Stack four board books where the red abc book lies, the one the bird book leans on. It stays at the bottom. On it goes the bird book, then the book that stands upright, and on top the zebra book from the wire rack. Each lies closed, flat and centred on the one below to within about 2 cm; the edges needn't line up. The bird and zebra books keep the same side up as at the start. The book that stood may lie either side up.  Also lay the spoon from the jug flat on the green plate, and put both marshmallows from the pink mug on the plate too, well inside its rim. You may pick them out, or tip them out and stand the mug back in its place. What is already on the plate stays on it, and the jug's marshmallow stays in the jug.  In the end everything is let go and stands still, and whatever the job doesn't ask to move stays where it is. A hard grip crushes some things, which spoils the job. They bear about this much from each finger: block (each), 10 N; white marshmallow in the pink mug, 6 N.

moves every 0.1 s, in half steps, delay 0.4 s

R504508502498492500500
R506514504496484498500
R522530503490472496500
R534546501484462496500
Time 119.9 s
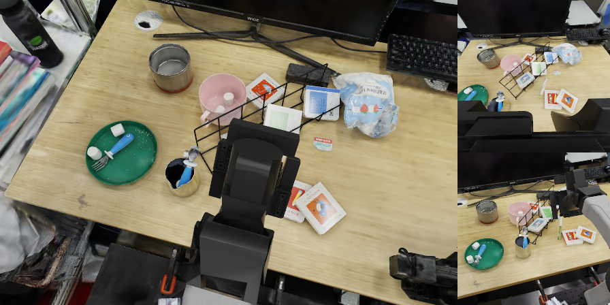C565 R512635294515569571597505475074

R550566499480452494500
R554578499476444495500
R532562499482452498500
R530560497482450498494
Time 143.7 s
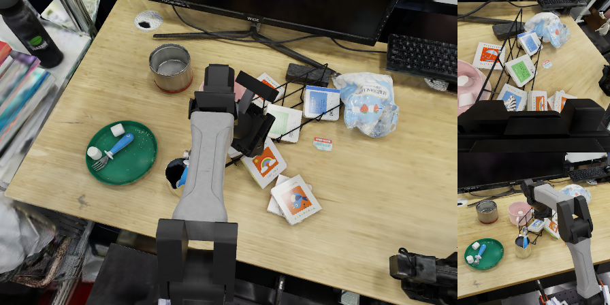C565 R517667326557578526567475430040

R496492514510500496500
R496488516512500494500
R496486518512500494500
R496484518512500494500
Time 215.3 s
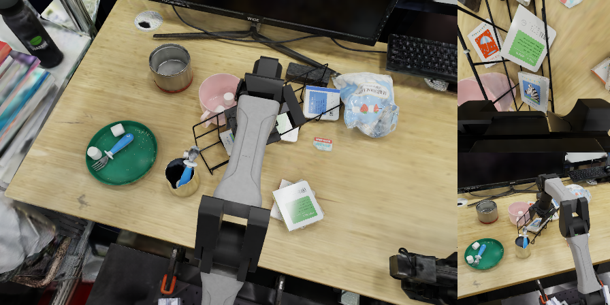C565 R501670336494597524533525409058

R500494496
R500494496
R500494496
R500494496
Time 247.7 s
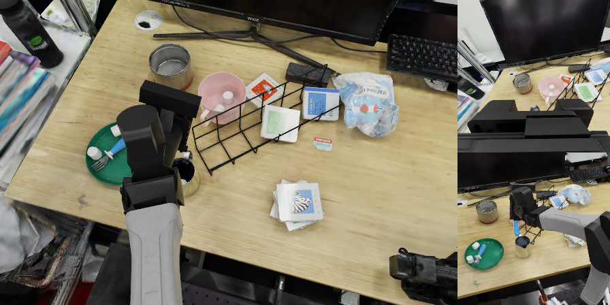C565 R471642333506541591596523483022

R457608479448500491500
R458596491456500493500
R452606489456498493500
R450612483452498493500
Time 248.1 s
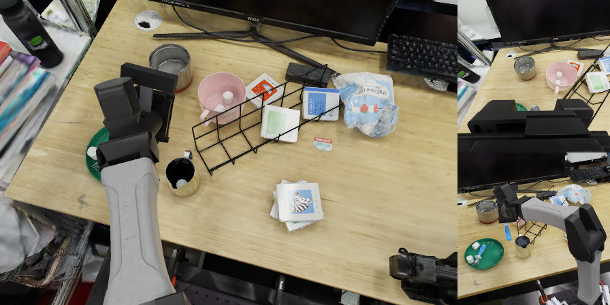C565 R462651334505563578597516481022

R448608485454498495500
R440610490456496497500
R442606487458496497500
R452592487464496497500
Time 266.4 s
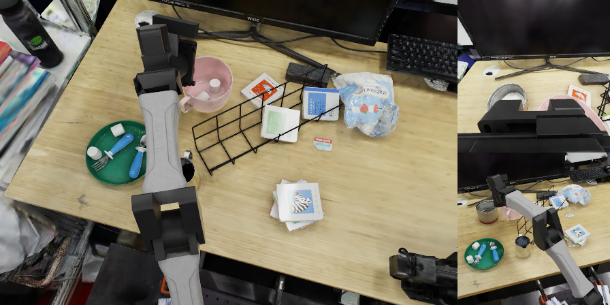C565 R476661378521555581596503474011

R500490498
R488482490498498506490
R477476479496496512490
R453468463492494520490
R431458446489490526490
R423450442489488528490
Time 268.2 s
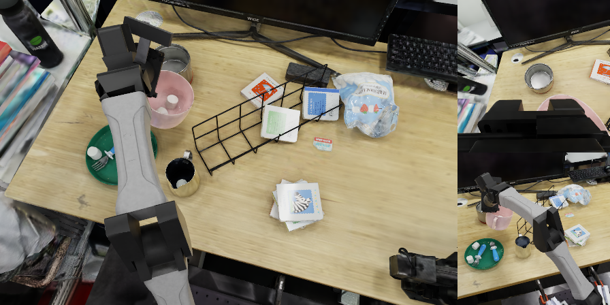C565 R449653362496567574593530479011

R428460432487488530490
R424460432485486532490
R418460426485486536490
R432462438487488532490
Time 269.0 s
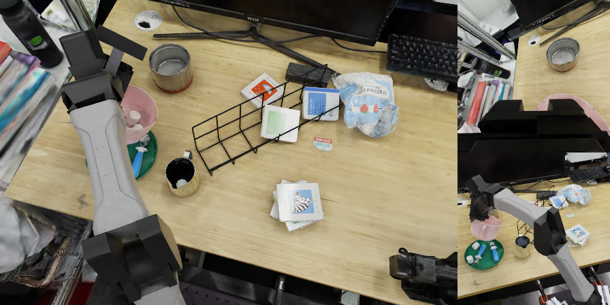C565 R428648348473570566585549482011

R423448446491486538490
R421446446489486544490
R433448452489488542490
R439456452485488544490
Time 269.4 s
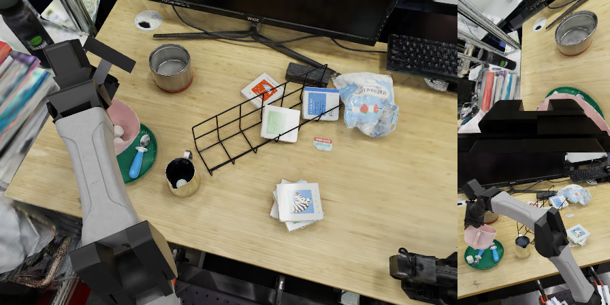C565 R418648339463571560580557481011

R443460457481488550490
R463472469475488553490
R478480481471490555490
R498480496469492555490
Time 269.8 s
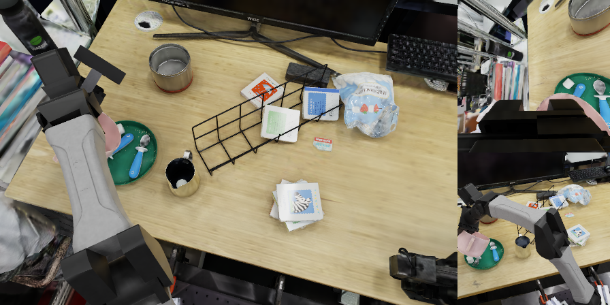C565 R409646333452569554572567479011

R520484510469496555490
R530492519465498553490
R528506515463496551490
R520514510459494549491
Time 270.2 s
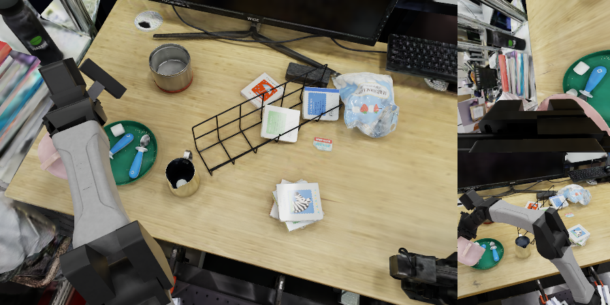C565 R403647328437564543558576472011

R516528506457492547491
R518538504453490543491
R522538505451492541491
R524532505451492535491
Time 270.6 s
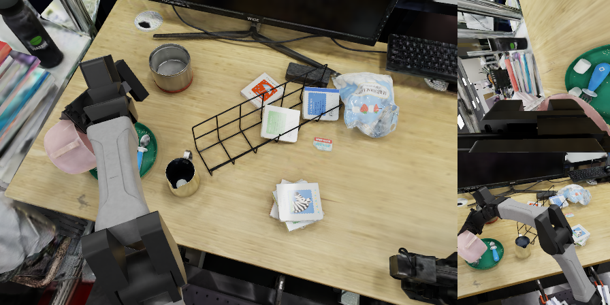C565 R409644333425554539539583461011

R526524507451494533491
R522516507451494529491
R520508508451496527491
R518504506451496523491
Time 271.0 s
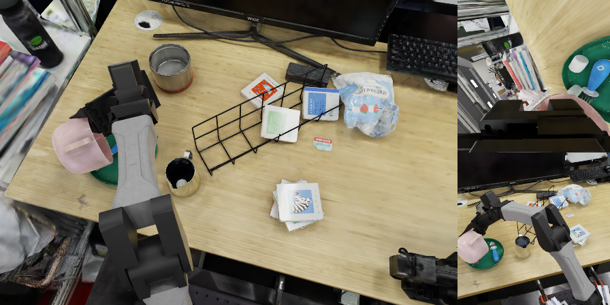C565 R412648335417547530525580446011

R518506502449496521491
R520510503448498519491
R522514501446500519491
R524516501446500519491
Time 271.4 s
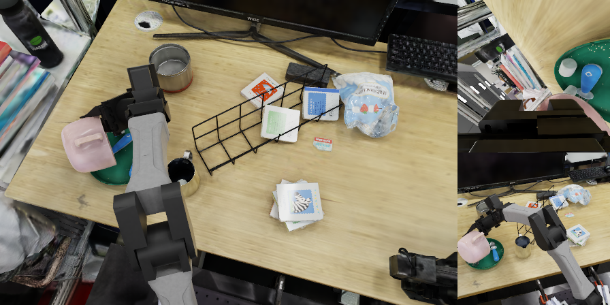C565 R414652339412542523517572433011

R524514501450500519491
R520510499458500517491
R520508497460500515491
R520506499462500515491
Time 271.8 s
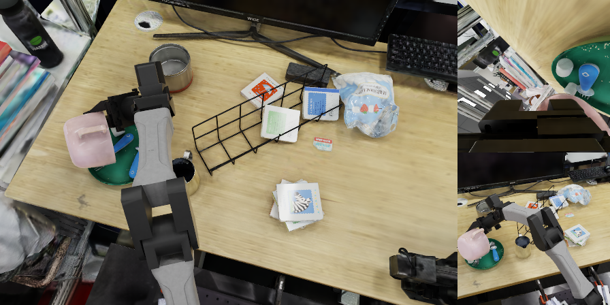C565 R416652341410540518512563423011

R518504498468498515491
R518504500474498513491
R518502498478498511491
R516502496480498509491
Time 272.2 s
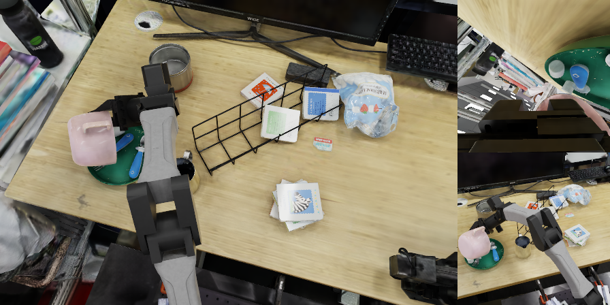C565 R417653343409539515508553416011

R514502494480498509491
R514502494482498510491
R514504494482496510491
R514504494482496510491
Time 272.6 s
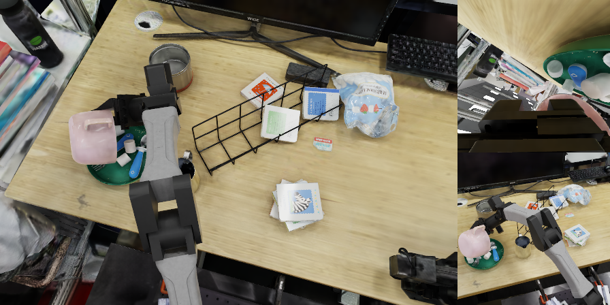C565 R418653344409538515507550413011

R512504494484498508491
R508506494488498506491
R502504494492498504491
R498506494
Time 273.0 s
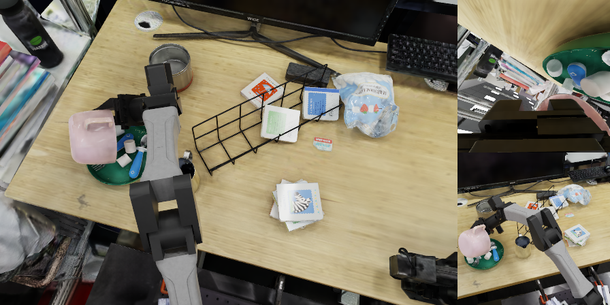C565 R418652344408537514506548412011

R496506498
R496504500
hold
R498496500
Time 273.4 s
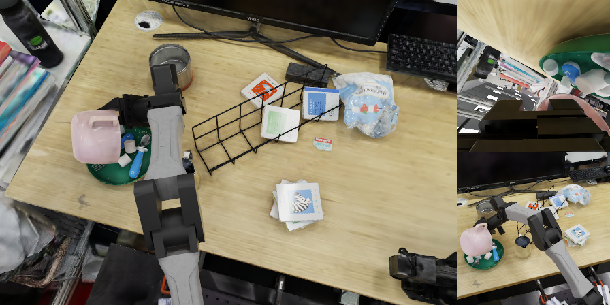C565 R420652344407535511505543410011

R498494502
R498496502
R498496502
hold
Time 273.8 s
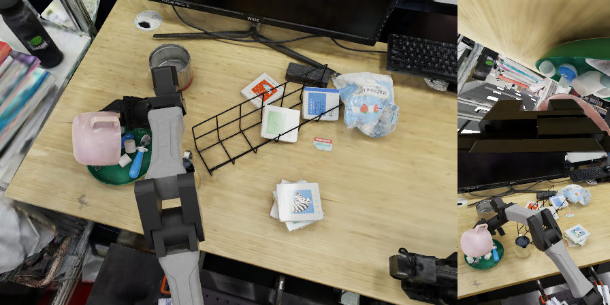C565 R420653343407535510505541409011

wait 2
R498486498506500496491
R498472496510500494491
R496452492520498491491
R494434490530498489491
R490424486542496483491
R484414482553494479491
R483410478559494473491
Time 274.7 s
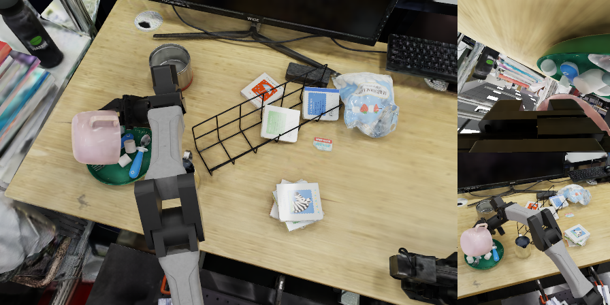C565 R420652343407535510506542409010

R485410476563494468491
R489422476561496464491
R493434478561498462491
R496448482559500461491
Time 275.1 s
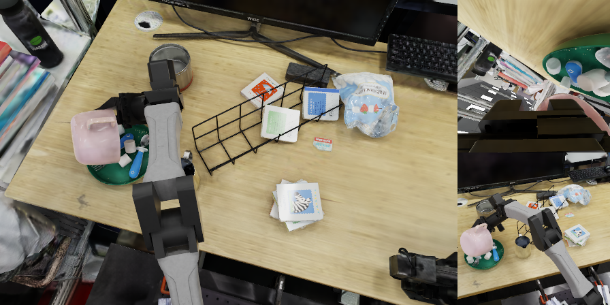C565 R419650342409539513511552415010

R500458482557502459491
R501466480553502459491
R500472484553502459491
R500470488555502459491
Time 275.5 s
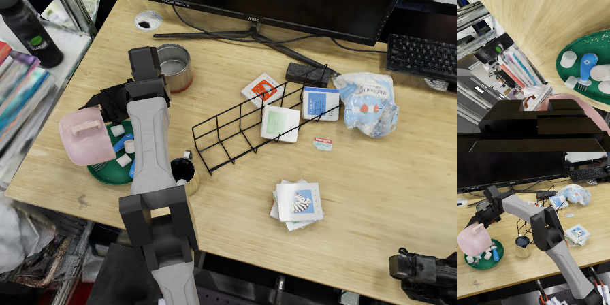C565 R416644339415548520522569431010

R502468490557502459491
R502462494559502459491
R504456496561502462491
R508458500561502462491
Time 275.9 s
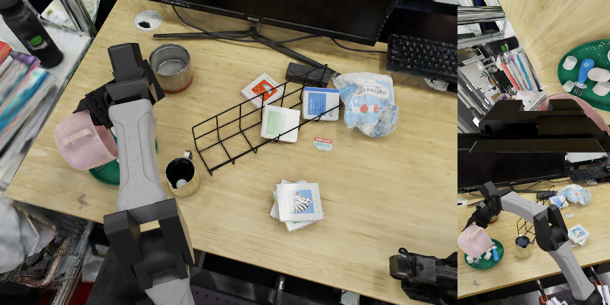C565 R415643335424558529536575445010

R512462502561502462491
R526476515555502457491
R537490527549504453491
R559498545545504451491
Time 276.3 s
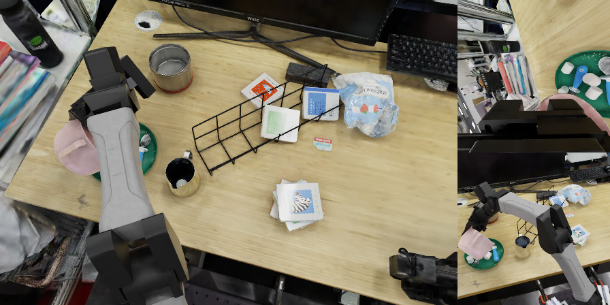C565 R414645331434565538552576460010

R577502558541506449491
R563494548533506461491
R567494554529506463491
R576502562525508463491
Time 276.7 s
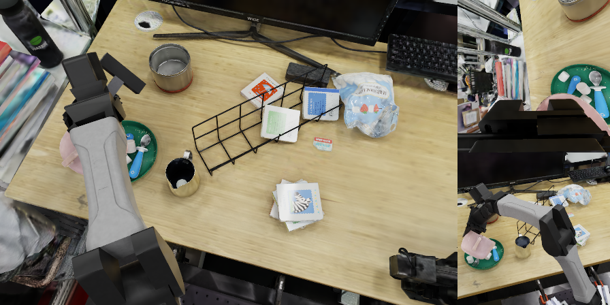C565 R415647331446569549566570474010

R586512570523508461491
R598526574519510456491
R602534571517512454491
R598532566515510454491
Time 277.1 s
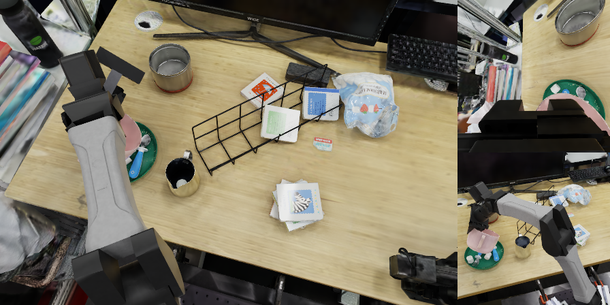C565 R421649336457570557577561483010

R596526566517510456491
R596518570519510456491
R596514570519510456491
R600512575521510455491
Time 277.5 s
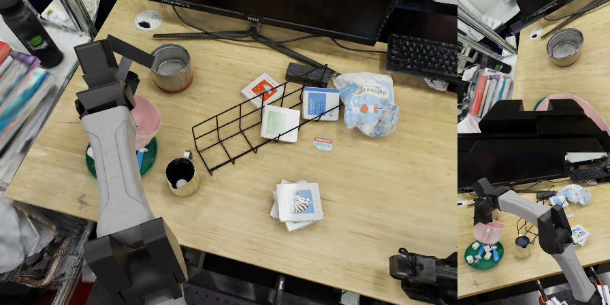C565 R432652346469570564585550486010

R600512573519512454491
R598512568519512454491
R598510572519512456491
R600510573521510457491
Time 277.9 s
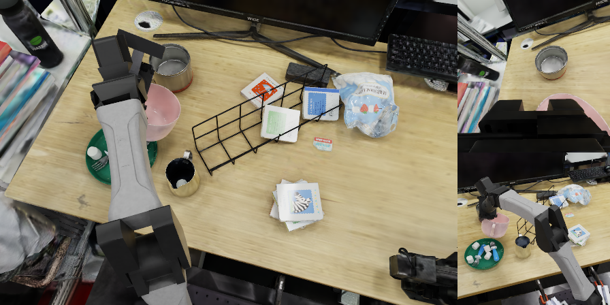C565 R443656355482570569592537487010

R592504568521510461491
R594504564521510463491
R592500566521510465491
R573490554521508473491
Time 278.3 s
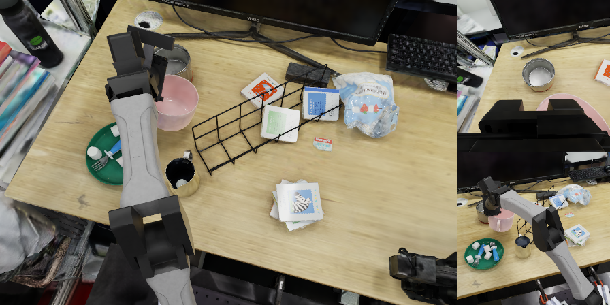C565 R454661364495569573596523486010

R567492548517508478491
R563498540514506482491
R551496535514506484491
R551506527510506488491
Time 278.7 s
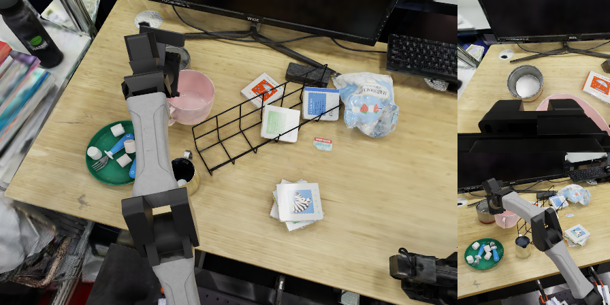C565 R464666371505566575598510485010

R549512523506504490491
R548522519504504490491
R540522515502504490491
R534524513502502492491
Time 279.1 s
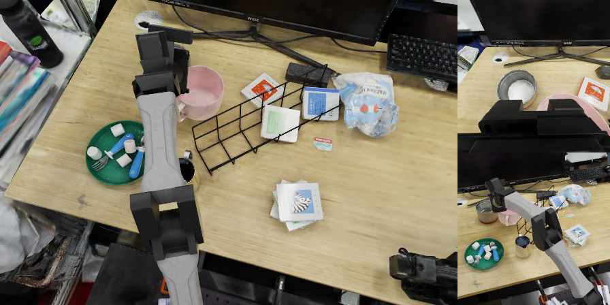C565 R470667374507564577599507484010

R530522513502502492491
R530524511502500492491
R532526511502502492491
R532524511502502492491
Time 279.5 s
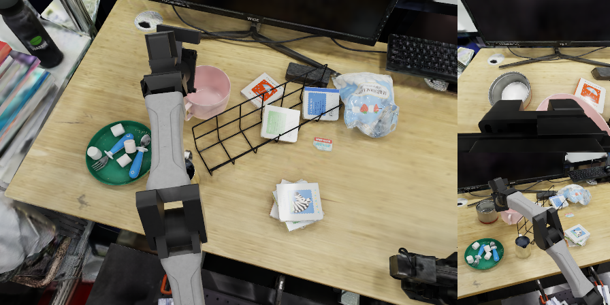C565 R474668375509563577598506483010

R532518511502502492491
R530512511504502492491
R528512511504502494491
R524512511502502494491
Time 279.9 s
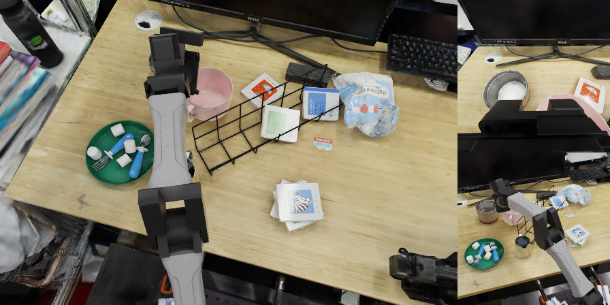C565 R475671375510564576598506482010

R522508511504502494491
R520506510504500492491
R518504510504500492491
R520504510504500492491
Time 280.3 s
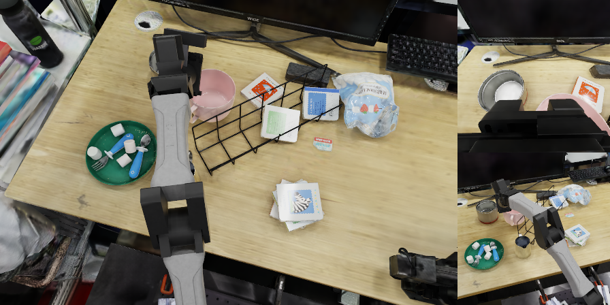C565 R477672375511565576598506481010

R518504508504502494491
R514508506
R510508502
R504502500
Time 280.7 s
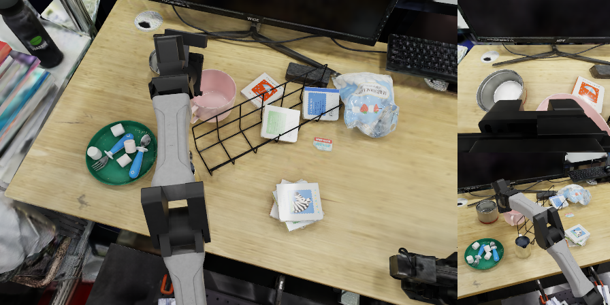C565 R478672376511564576598505482010

hold
hold
hold
R500496498
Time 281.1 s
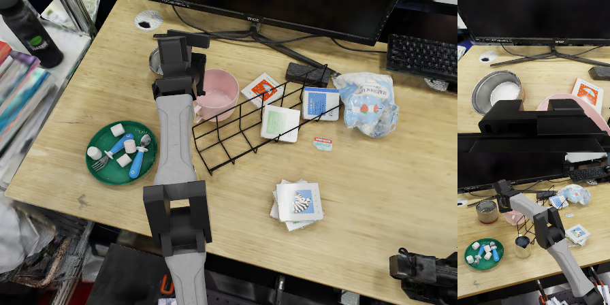C565 R479673377511563576598504482010

R500496498
hold
R498496500
R496496500
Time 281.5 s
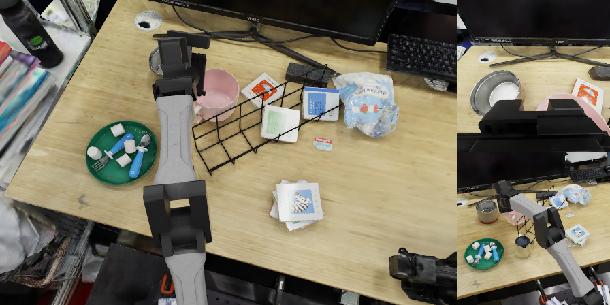C565 R480673377512563577598503482010

R496496500
R498494502
R502492502502498500491
R508494504
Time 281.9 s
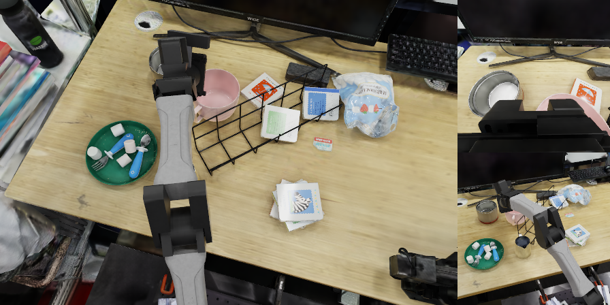C565 R480673377513563577598503481010

R512496504
R518500504
R522504505
R524506505
R520504505
R514502504
R506502504
R502508502502496504491
hold
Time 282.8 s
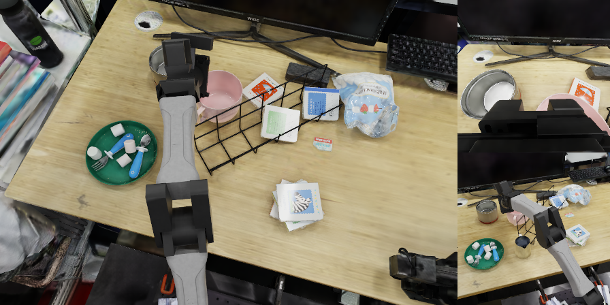C565 R483675377514564576598502480010

R500496498
R502496498
R500496498
R500496496
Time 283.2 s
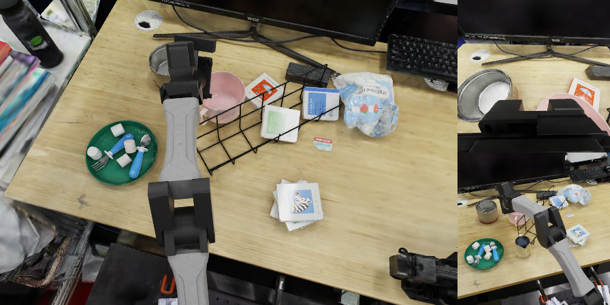C565 R484677377515563576598501480010

R502496496
R502496496
R502496494
R502498494
R500498494
R500498494
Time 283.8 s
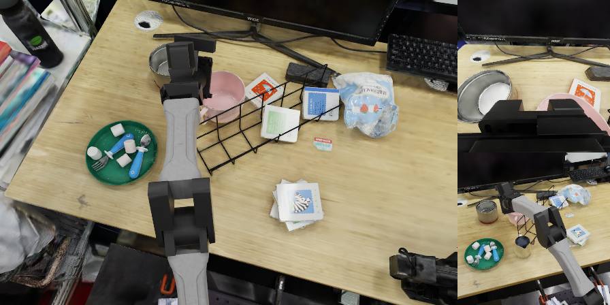C565 R484677378514562577598501481010

R500500494
R500500496
R500500496498502500527
R500500496498502500527
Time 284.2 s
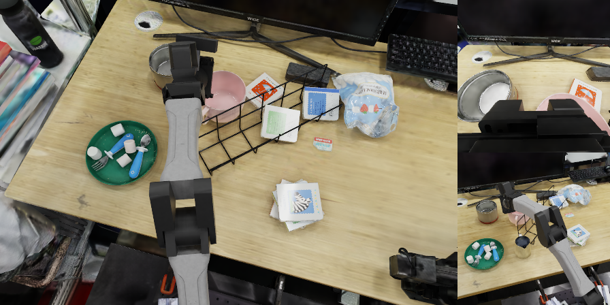C565 R484676378513562577598503482010

R498500496498502500524
hold
R498496500
R498494502
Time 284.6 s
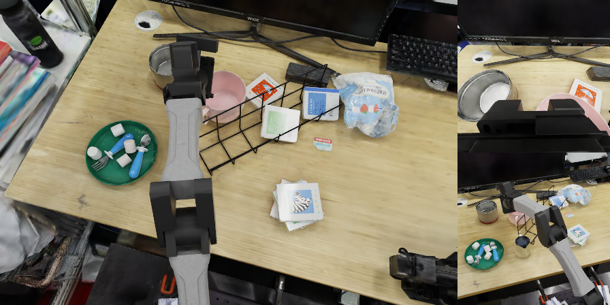C565 R484676377512563577598503482023

R496494504
R496494504
R496494504
R496494504
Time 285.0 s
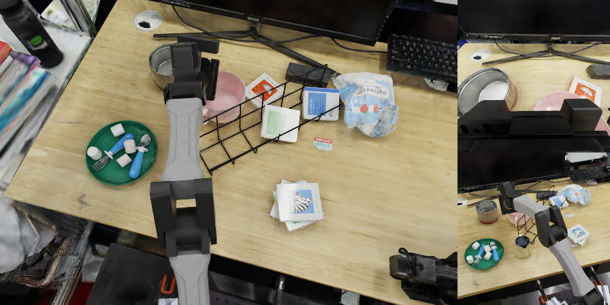C565 R485677377512564576598503481037

R496494504
R498494504
R498494504
R500494504
R500494504
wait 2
R502504498
R502506498
R502506498
R500504498
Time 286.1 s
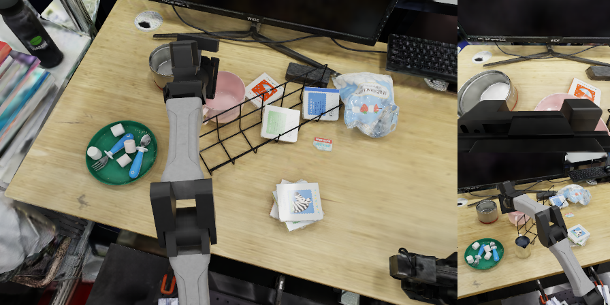C565 R484676377512563577598504481037

R500506498
R502494498500500498500
R504484500502500498500
R504468498504500496500
R504450498508500496500
R504420500514500494500
R506392502520500495500
R504370492524500495500
R500364482526500493500
R499400480520500493500
R492436486516498492500
R488472492510498494500
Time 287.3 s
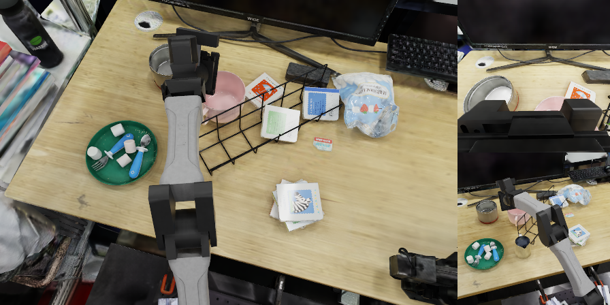C565 R485668378513559579598504481037

R488498494504496494500
R490500498502496496500
R492490502506498496500
R494480506508498496500
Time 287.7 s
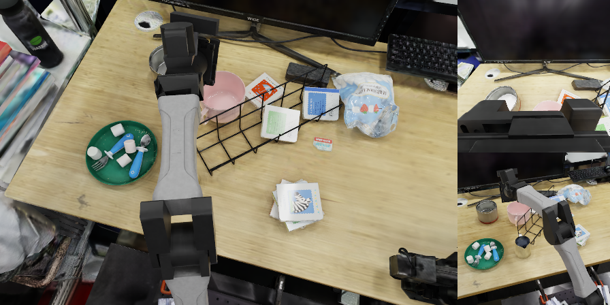C565 R486653375515552584598505480037

R494482506508498496500
R494480504508498496500
R494482504506498496500
R496484502
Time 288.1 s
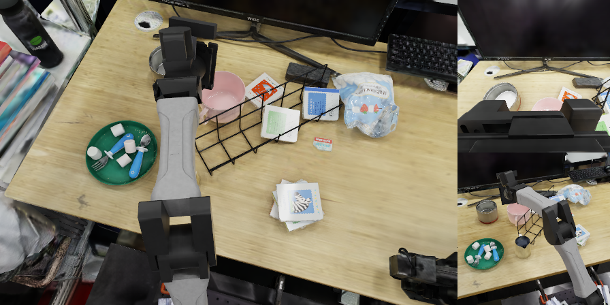C565 R485656373515554583598504480037

R498484502
R500488502
R502494500
hold
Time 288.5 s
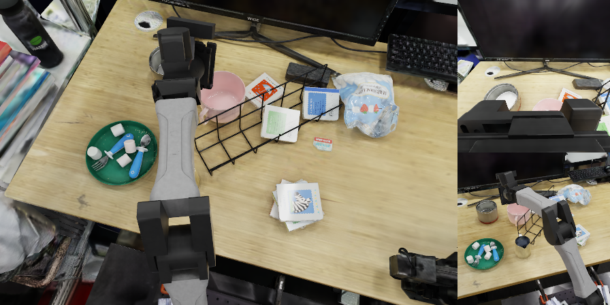C565 R485655374515552584598503481037

R502506500
R502506498
R500504498
R502504500
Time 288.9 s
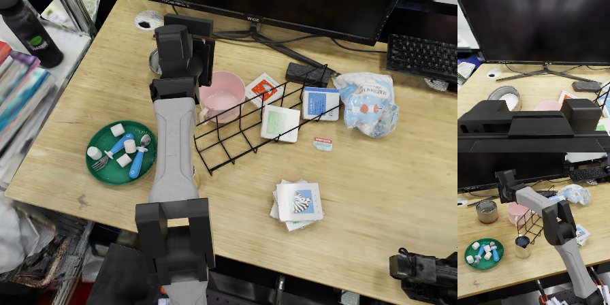C565 R484653374515550585598503481037

R500504500
R500504500
R502504500
R500504498
R500504500
R500504500
R500504498
R500504498
R500504500
R500504500
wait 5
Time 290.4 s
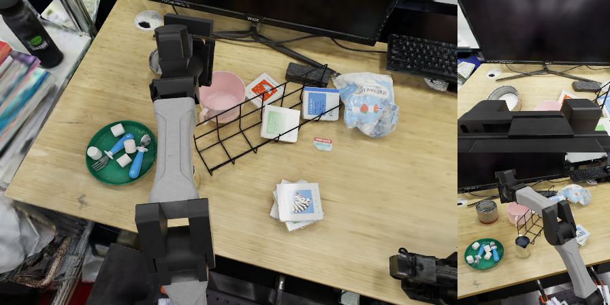C565 R484653374515550585598503481037

done
